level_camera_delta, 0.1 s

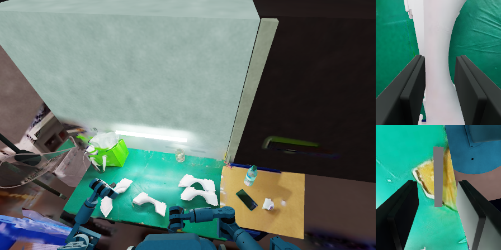R -87 1293 322, 0 100 0, -40 -1 -92, 33. L -543 1208 509, -5 97 24, 82 18 -54, 22. Camera 1334, -1 72 69, 100 1 0

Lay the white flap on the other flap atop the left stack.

R501512499500500500499 L473511490501483500487
